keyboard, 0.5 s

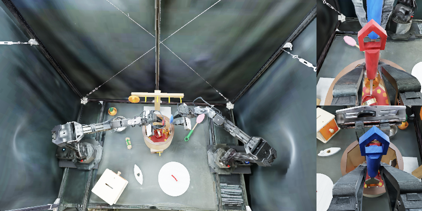R 87 927 354, -85 52 -8, -9 1 100, 17. L 44 981 356, 91 41 8, 9 1 -100, 16. Camera 1252, 1 90 44, 100 -1 0

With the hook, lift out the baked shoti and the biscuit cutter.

R> a1 f3 w1 k1 q5 j1 x17 L> x16
